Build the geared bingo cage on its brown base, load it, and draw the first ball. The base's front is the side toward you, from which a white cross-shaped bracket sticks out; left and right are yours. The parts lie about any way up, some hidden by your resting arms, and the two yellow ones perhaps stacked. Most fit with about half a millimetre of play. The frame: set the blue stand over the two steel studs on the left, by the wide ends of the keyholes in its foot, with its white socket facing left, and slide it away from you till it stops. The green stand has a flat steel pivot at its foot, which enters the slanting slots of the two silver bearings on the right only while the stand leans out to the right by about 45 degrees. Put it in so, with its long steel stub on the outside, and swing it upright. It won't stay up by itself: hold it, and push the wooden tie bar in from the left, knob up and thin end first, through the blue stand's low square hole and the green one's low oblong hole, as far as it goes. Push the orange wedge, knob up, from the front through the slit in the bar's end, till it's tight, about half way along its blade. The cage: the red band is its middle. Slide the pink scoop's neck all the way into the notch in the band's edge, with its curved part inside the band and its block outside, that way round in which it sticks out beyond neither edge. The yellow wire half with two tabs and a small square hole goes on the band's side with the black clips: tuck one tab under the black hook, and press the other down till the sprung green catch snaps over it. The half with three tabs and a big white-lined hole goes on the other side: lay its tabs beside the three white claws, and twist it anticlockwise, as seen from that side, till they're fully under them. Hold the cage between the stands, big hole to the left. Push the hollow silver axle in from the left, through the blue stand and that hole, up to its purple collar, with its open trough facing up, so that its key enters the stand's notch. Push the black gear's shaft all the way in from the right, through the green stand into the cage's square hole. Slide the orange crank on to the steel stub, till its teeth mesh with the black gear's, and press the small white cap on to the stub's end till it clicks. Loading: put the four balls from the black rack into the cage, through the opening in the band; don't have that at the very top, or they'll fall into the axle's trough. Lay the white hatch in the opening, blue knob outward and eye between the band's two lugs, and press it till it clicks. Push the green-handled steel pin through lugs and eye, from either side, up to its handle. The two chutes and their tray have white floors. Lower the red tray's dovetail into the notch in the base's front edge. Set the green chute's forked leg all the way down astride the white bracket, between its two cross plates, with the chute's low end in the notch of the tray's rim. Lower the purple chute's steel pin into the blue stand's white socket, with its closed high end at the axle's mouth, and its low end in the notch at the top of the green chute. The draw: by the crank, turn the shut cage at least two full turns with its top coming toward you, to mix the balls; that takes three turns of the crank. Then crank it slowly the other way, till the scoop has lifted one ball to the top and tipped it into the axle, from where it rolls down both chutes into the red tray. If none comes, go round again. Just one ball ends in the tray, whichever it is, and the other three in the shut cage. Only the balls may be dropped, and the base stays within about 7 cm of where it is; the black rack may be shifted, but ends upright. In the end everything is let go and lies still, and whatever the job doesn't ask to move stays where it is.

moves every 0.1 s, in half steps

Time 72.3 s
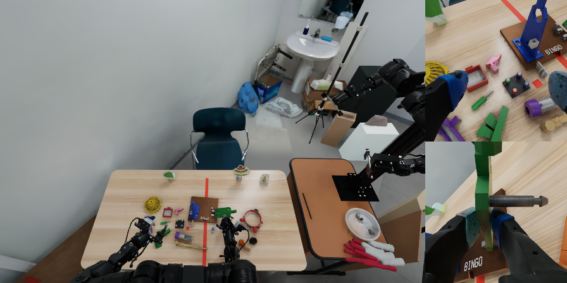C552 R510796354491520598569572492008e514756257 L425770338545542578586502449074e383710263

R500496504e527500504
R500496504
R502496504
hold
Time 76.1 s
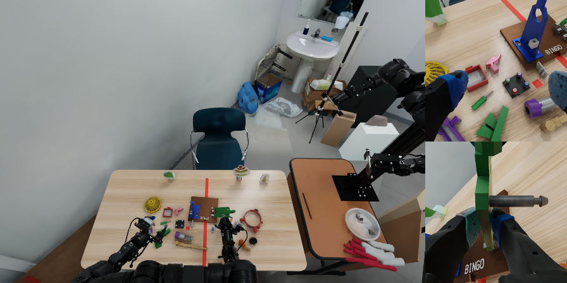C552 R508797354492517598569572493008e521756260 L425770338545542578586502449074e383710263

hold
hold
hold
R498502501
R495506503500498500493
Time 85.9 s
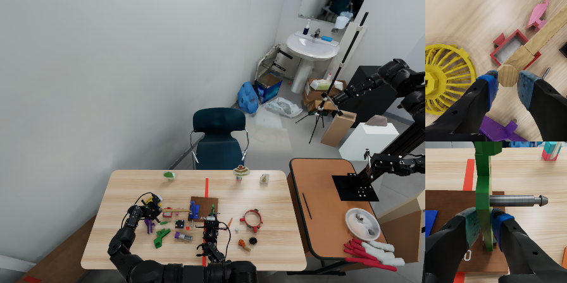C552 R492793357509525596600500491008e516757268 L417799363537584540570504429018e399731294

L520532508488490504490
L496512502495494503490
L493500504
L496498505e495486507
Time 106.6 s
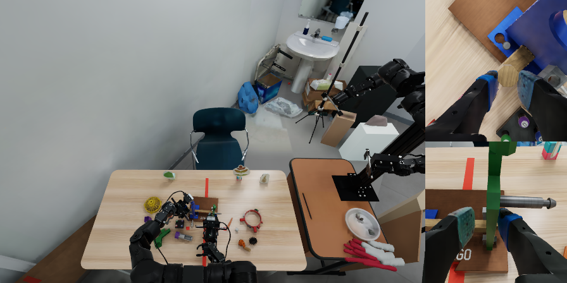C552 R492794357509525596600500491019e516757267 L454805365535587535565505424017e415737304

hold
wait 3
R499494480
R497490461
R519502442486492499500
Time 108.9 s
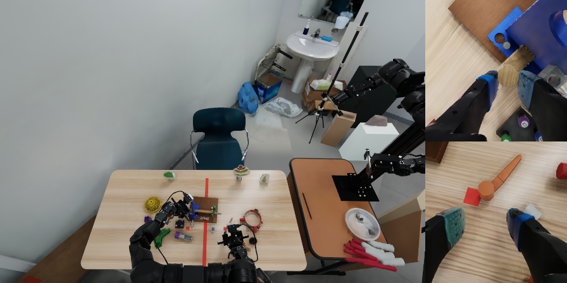C552 R515810337487570570598500519035e543747257 L454805365535587535565505424017e415737304

hold
hold
hold
R497508511
R494516519
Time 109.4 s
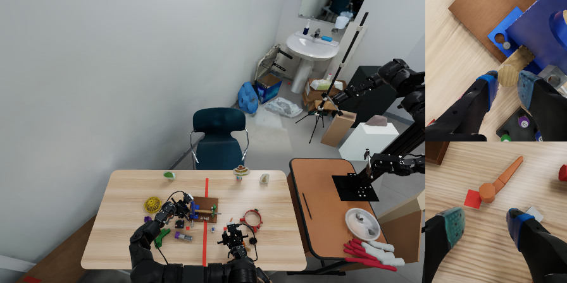C552 R514811338486570570598500519035e542748258 L454805365535587535565505424017e415737304

R495516521
R499510514
R499510512
R498510510
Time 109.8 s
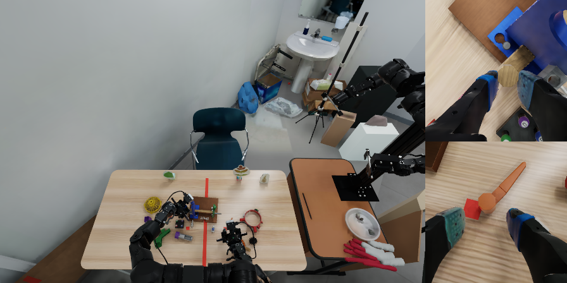C552 R513813341486570570598501519035e540750261 L454805365535587535565505424017e415737304

R498510510
R498510510
R498510513
R498508510
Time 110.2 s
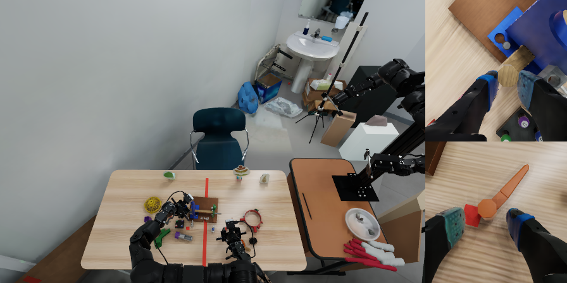C552 R513815343486570570598501519035e539751263 L454805365535587535565505424017e415737304

R499504507499498498465
R501502502499498498465
R500500500499500498479
R502502499499500498486
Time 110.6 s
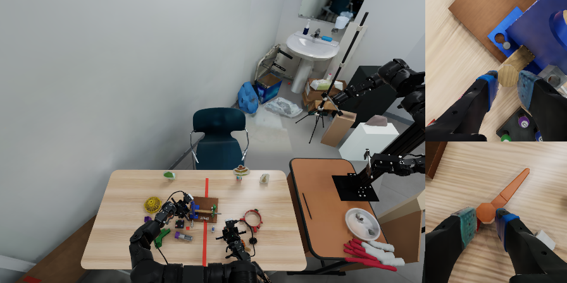C552 R512815344486570570598501519015e538751264 L454805365535587535565505424017e415737304

R501502497500498500486
R502502499500500500486
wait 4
R502482499
R500464500
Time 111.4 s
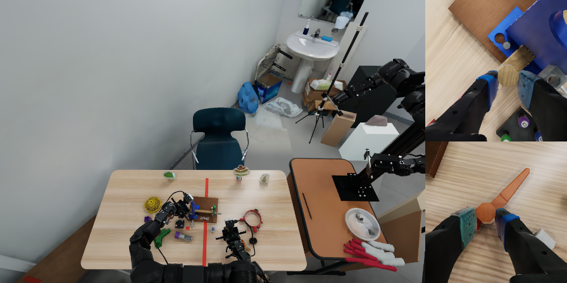C552 R512814343486571569598501520015e539750263 L454805365535587535565505424017e415737304

R474452489501480502490
R447454476501464502490
R425474461500448500490
R411492452501440502490
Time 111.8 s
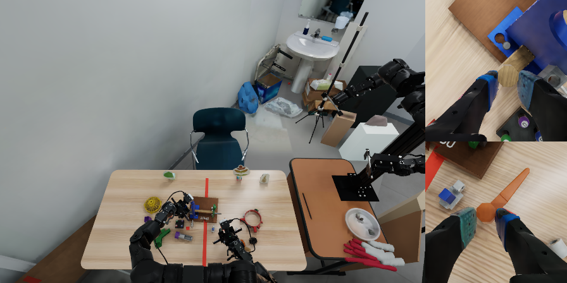C552 R502808338468571562589501545015e544748263 L454805365535587535565505424017e415737304

R431500476501454502490
R452494507503468501490
R476492519503484501490
R489494510503494501490
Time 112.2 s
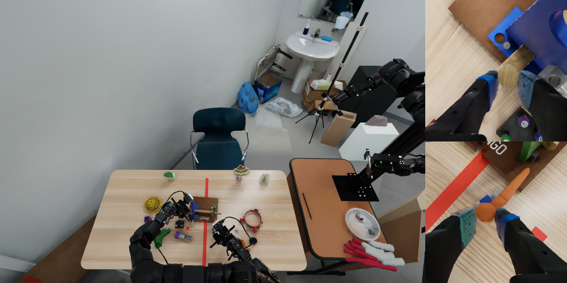C552 R493807337456571555579501562015e544748267 L454805365535587535565505424017e415737304

R494498501
R494498501
R494498501
R496496502
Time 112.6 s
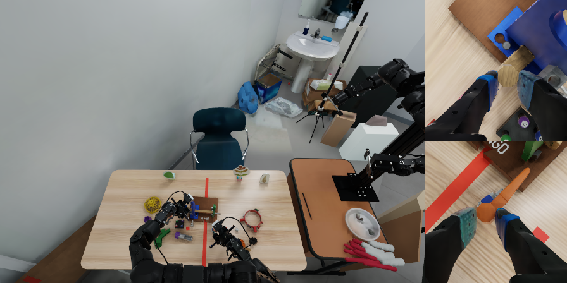C552 R493808337456571555578501562015e544748267 L454805365535587535565505424017e415737304

R496496502
R496496502
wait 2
R498498505501498502490
R497498508505498504490
R497498508505498504490
hold
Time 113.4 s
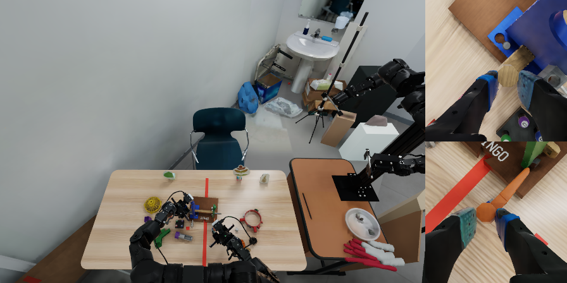C552 R492807338454569556577501563015e544748267 L454805365535587535565505424017e415737304

hold
R498502501501498502490
hold
hold
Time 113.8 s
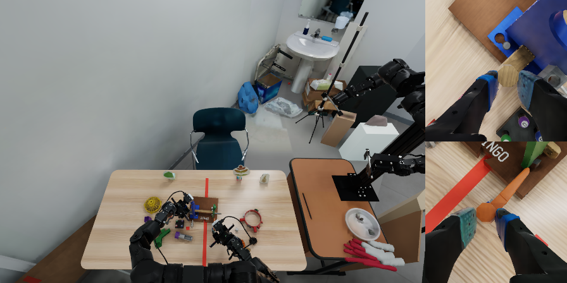C552 R492807339453568556577501564015e544748267 L454805365535587535565505424017e415737304

hold
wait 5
R502500504501502502490
R503500505
R503502510
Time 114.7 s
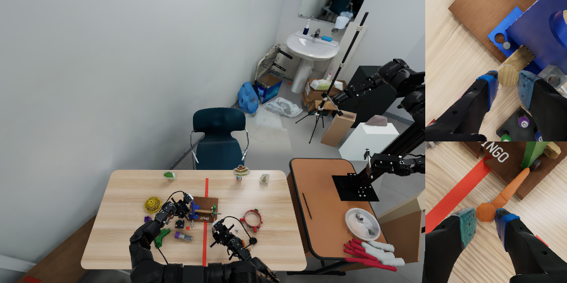C552 R492807339452568556577501564015e544748268 L454805365535587535565505424017e415737304

R501502515
R502500512
R502498512
R502500512
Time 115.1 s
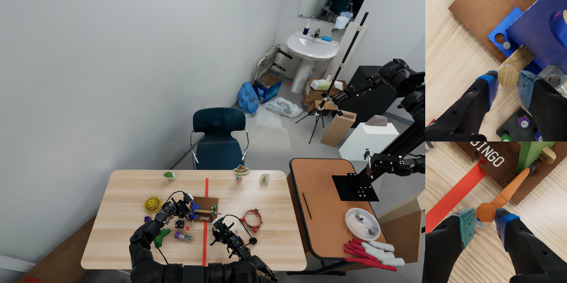C552 R492808341452567556577501564015e543748269 L454805365535587535565505424017e415737304

R501500511
R501500511
R500500513
R499500512498502501490
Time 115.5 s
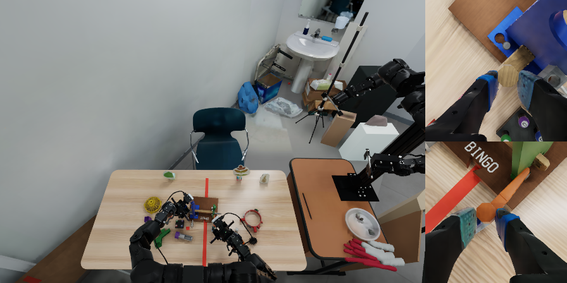C552 R492808344453567557577501564015e542749271 L454805365535587535565505424017e415737304

R500500509
R499500507
R500498509
R499498507
